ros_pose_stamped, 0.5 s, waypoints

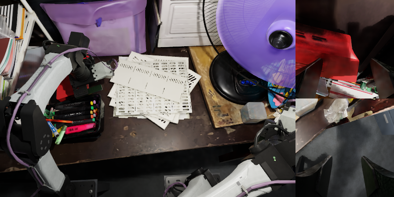R 101 -470 194, 35 -65 -68, -54 -73 42, 54. L 393 187 91, 13 -1 -99, -96 -27 -12, 87. Camera 29 -64 821, 37 -2 -93, -5 -100 0
right_pose: {position: {x: 0.1006, y: -0.4703, z: 0.1940}, orientation: {x: 0.892, y: -0.211, z: 0.265, w: 0.299}}
right_gripper: {position: 0.0543}
left_pose: {position: {x: 0.3930, y: 0.1871, z: 0.0913}, orientation: {x: -0.795, y: 0.604, z: -0.053, w: 0.034}}
left_gripper: {position: 0.0866}

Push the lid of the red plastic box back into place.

right_pose: {position: {x: 0.1008, y: -0.4703, z: 0.1939}, orientation: {x: 0.892, y: -0.211, z: 0.266, w: 0.299}}
right_gripper: {position: 0.0546}
left_pose: {position: {x: 0.3985, y: 0.1924, z: 0.1090}, orientation: {x: -0.806, y: 0.584, z: -0.083, w: 0.051}}
left_gripper: {position: 0.0869}
